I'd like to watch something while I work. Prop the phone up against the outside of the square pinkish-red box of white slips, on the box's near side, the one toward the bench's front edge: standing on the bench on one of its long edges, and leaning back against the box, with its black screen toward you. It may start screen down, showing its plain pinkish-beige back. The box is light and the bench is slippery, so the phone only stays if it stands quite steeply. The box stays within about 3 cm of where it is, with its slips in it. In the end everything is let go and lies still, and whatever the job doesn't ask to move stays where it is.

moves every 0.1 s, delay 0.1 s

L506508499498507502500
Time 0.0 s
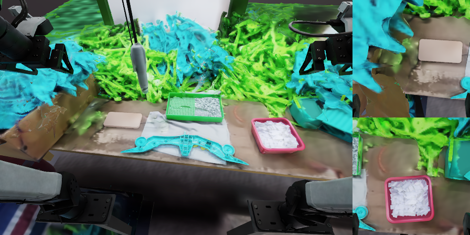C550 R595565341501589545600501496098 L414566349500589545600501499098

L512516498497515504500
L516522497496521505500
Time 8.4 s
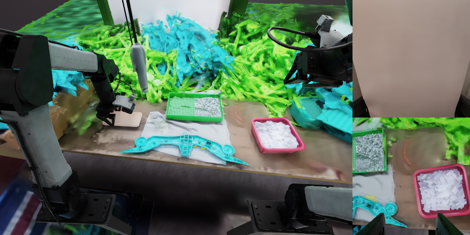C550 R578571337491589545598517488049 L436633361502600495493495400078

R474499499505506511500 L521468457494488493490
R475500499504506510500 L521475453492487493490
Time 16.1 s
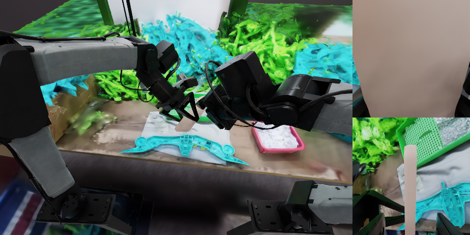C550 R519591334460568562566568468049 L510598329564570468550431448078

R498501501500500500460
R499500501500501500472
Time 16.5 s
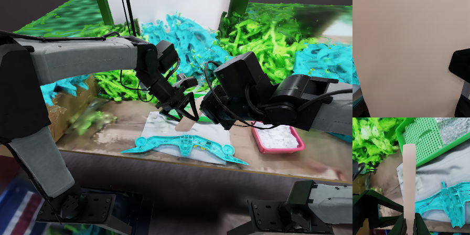C550 R518592334460568562566568467009 L510598330564570468550431448078

R500499501500501500492
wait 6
L501500500500500500521
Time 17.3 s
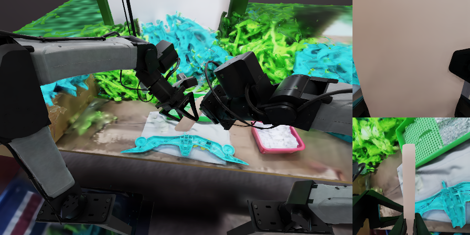C550 R518591334460568562565568467009 L510598330564570468550431448078

L501500500500500500521
R501498500 L501501499499500500515
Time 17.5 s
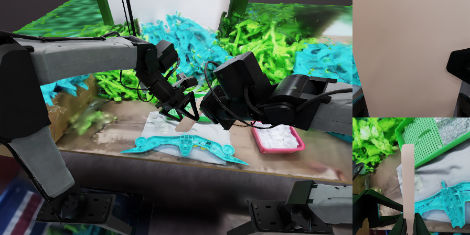C550 R519594334462570560567566465009 L511598330564570469550431447097

R499491501503500503492 L499503498
R498488502503500504492 L499502498
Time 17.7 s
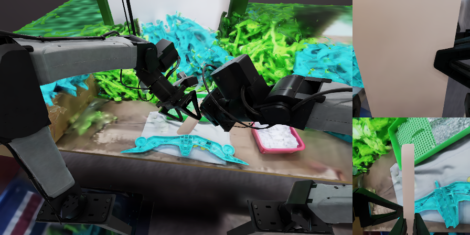C550 R519594334463571560568565465009 L511598330564570469550431447097

R498488502503500504492 L499503498
R498489502503500504492 L490494502499499501500
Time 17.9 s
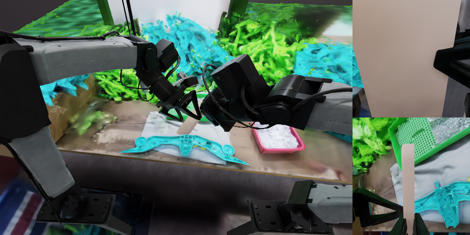C550 R519594334463571560567565465009 L511597330565570469549431447097

R498490502503500503492 L480486506
R510493499498504501492 L467482504502495505500
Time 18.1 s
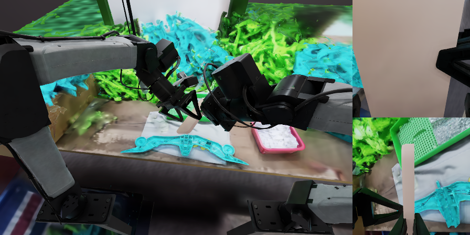C550 R519593334462569561566567466009 L510596330565569468549430448097

R522497495493508499492 L456481502504492507500
R526500493491509498492 L457485496504492508500
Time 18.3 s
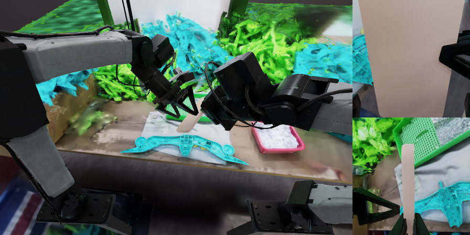C550 R520591334462569561565567464009 L506592332566570473551431448097

R535503489488511496492 L454493493505491511500
R540508485485513495492 L451501493504490515500
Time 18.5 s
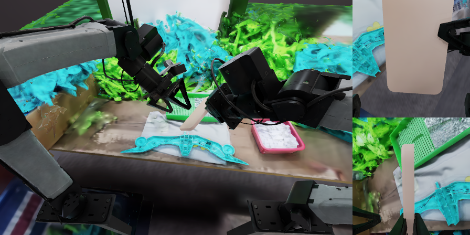C550 R523590333464571561563566460009 L502587332567571477553433447097

R536510485485511494492 L455508495502490515500
R540511483483512494492 L457507496502490515500
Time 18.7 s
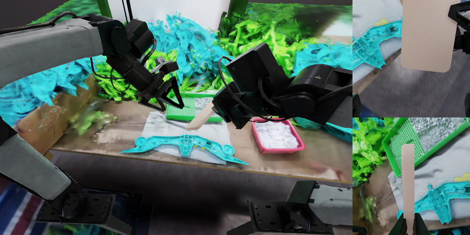C550 R530590332471575559561563451009 L494585331565574484558438448097

R543511481481513494492 L458507496502489514500
R537511483483511494492 L465509497500491513500
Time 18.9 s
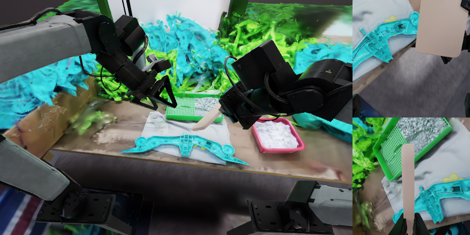C550 R534590331474578557559560445009 L491584331563576487561440448097

R538512480482511494492 L474510497499493510500
R541514478481512494492 L483513498498496509500
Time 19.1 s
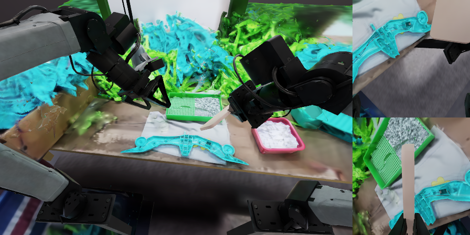C550 R541590330480582553555554437009 L487583330561578491565443449097

R534513479483510495492 L487514499497497508500
R538514477482511494492 L488513499497497507500
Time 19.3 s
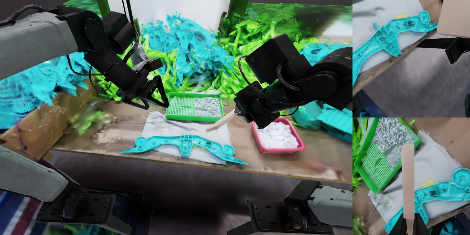C550 R547592329486586549551549429009 L486583330561579491566444450097

R540515476480511494492 L489513499497497507500
R534514478482509495492 L489513499497497507500
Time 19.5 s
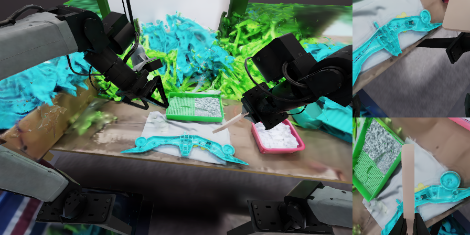C550 R552592327489589544547544424009 L486584330560580491567445450097

R536516476481510494492 L490511499498498506500
R537518474479510494492 L493507500498498504500
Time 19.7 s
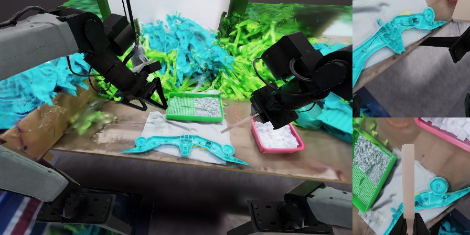C550 R557593326493591540542539418009 L484585330557581491569446452097

R532516475481508495492 L496504500
R535518475480509494492
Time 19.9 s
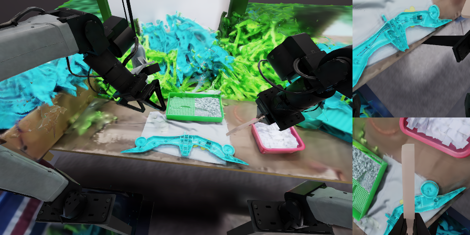C550 R564595325498594535536534413009 L483586330556582491570447452097

R536520473478509495492
R530520474479507496492
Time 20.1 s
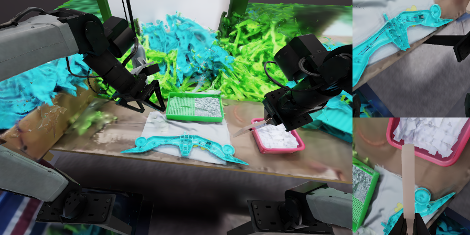C550 R568596323501595531532529410009 L483586330556583491571447453097

R533522472478508495492
R533524470477508496492
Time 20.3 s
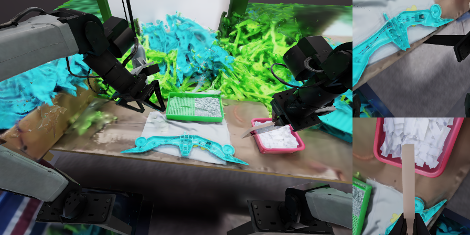C550 R573597322504597526527524407009 L483586330556583491571447453097

R530524470477507497492
R530526468476507497492
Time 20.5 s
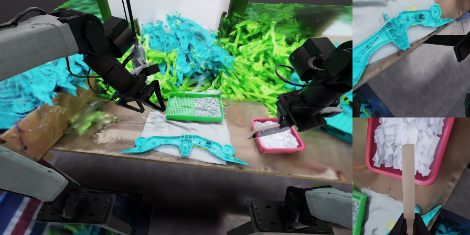C550 R580599322507598520519519404009 L483586330556583491571447453097

R527526467476506497492
R526526467476506497492
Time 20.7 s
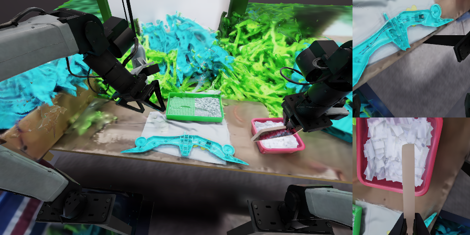C550 R584601321509598515516514402009 L483586330556583491571447453097

R520522468478504498492
R516519469479503498492
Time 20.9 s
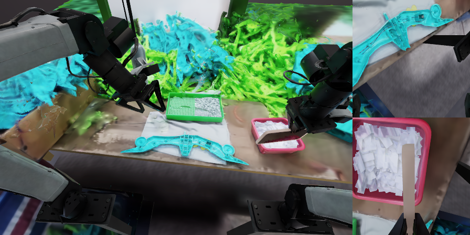C550 R588603320511599510511509401009 L483586330556583491571447453097

R514517469480503499492
R513517469481503499492
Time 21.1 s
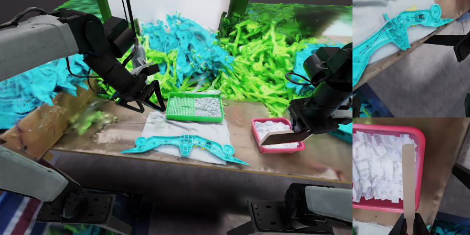C550 R589604319511599508510507401009 L483586330556583491571447453097

R511516470482502499492
R508515471482502500492
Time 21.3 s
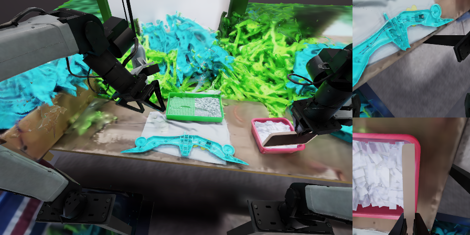C550 R592605318512599505507504400009 L483586330556583491571447453097

R507514472482502500492
R507514472482502500492
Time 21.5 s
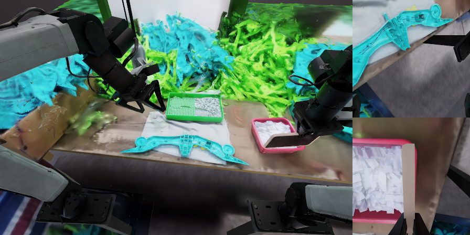C550 R593606318513599503506502400009 L483586330556583491571447453097

R507513472483502500492
R504512472484501500492
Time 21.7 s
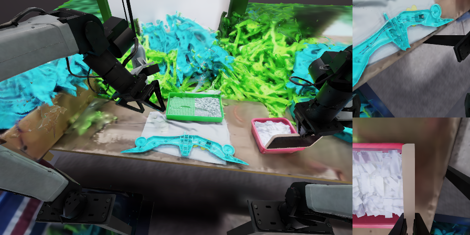C550 R595607317513599501504500400009 L483586330556583491571447453097

R501511473485500501492
R499511473485499501492
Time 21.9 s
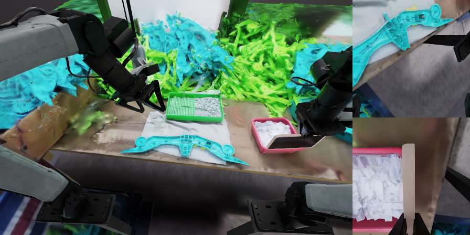C550 R596607317514599501503500400009 L483586330556583491571447453097

R499510473485499501492
R498510473485500501492
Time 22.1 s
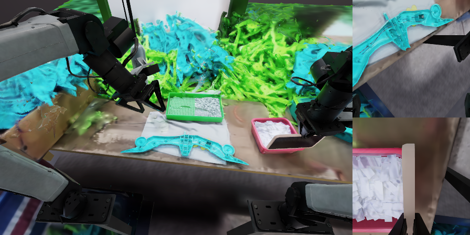C550 R596607317514599501504500400009 L483586330556583491571447453097

R498510473485500502492
R498508475486500502492
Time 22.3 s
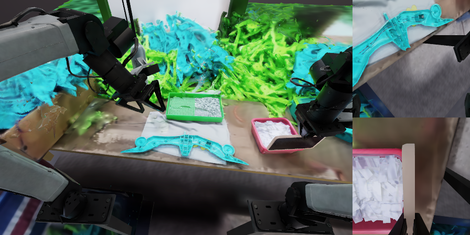C550 R596608316514599498504498400009 L483586330556583491571447453097

R498504480489500502492
R498501486493500501492
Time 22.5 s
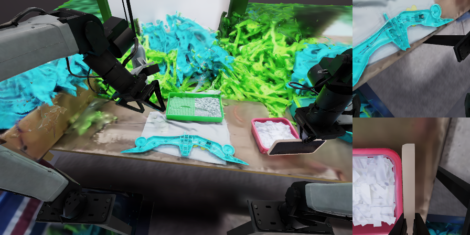C550 R596609314513599493504492400009 L483586330556583491571447453097

R498500490495500501492
R499500494
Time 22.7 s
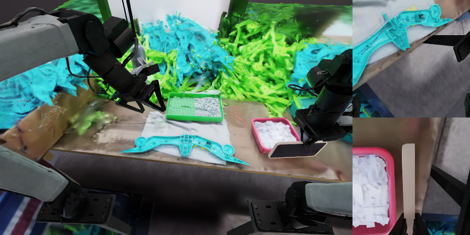C550 R595609312513599489504488401009 L483586330556582491570447453097

R499500497
hold
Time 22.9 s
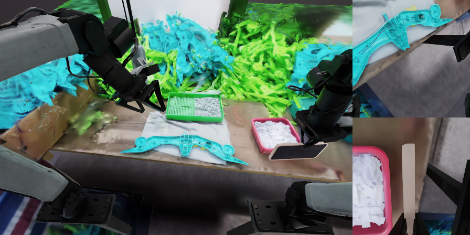C550 R595609311513598488504487401009 L483586330556582491570447453097

hold
hold
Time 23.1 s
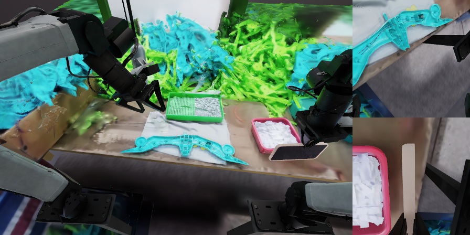C550 R595609310513598487504487401009 L483586330556582491570447453097

hold
R500511507497500500492
R500520513495500499492
R500524515494501499492
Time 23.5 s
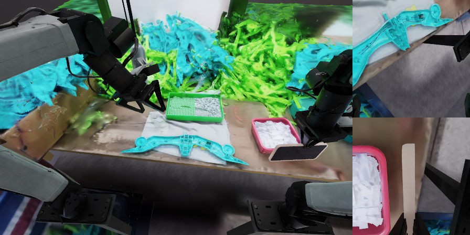C550 R595612311512598483504482402009 L483586330556582491570447453097

R500523516497501499492
R501518514499501498492
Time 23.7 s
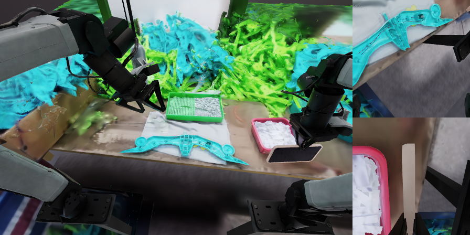C550 R595615312512597479504478403009 L483586330556582491570447453097

R501516512
R500512510500501498492
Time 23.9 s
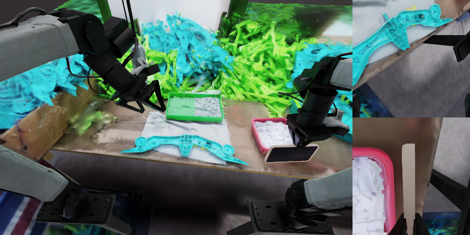C550 R596618314512597477504476403009 L483586330556582491570447453097

R500511507
R500510506
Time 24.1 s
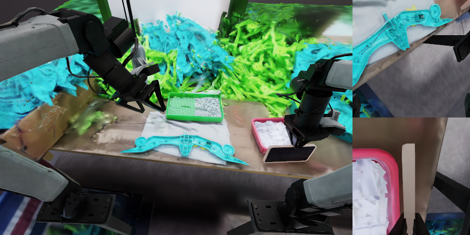C550 R596620315512596477504476403009 L483586330556582491570447453097

R499510504
R499508503
